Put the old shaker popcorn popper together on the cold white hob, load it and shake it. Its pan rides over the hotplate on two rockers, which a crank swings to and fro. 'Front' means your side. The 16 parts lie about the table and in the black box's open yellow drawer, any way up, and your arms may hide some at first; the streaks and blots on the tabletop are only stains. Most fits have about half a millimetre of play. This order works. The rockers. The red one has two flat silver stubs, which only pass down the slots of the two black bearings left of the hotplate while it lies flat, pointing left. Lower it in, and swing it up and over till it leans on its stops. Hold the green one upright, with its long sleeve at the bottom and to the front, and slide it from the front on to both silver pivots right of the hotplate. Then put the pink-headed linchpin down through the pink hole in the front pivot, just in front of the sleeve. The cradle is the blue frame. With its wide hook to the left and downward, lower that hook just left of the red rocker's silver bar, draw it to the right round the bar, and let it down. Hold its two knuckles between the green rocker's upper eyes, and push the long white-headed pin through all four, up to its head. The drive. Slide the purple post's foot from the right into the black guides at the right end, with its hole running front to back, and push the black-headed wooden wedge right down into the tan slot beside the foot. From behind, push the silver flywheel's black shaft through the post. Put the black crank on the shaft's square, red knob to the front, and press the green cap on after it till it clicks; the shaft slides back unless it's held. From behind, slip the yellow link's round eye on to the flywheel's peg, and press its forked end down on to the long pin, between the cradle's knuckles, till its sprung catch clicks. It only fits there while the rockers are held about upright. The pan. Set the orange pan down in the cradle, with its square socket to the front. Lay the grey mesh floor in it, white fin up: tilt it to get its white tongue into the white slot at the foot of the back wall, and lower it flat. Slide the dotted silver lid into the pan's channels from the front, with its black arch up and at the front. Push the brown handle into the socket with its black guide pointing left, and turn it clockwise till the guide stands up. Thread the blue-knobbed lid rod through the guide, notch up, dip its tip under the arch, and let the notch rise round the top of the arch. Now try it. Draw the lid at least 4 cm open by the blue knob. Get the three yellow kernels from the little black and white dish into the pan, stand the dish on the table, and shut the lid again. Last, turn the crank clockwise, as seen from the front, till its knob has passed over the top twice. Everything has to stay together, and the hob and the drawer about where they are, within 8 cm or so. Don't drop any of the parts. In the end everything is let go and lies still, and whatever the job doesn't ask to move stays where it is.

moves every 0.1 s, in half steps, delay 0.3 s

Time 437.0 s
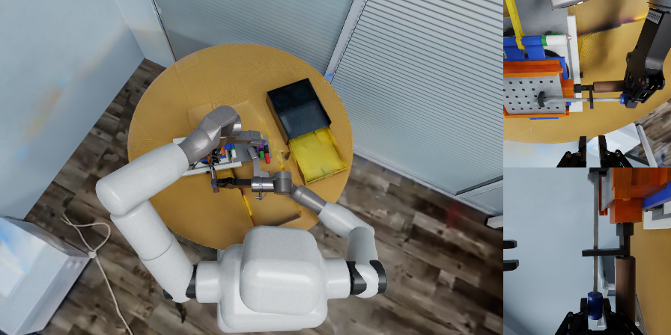C573 R464772316400500499500600499018e596766270 L466752334476597496519500402014e436654279

R504500472
R502500478
R501500480
R503500480
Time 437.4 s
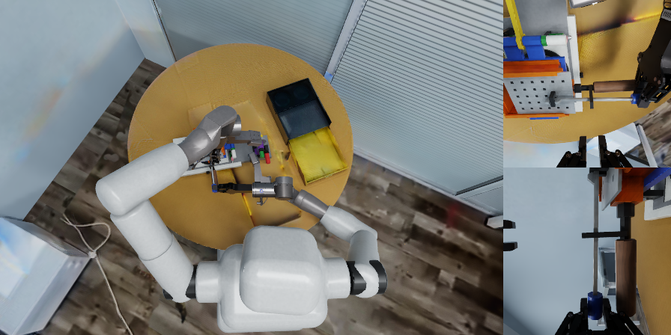C573 R465772311400500499500600499018e598767267 L466752334476597496519500402014e436654279

R503500482
R501500484
R501500484
R501500486
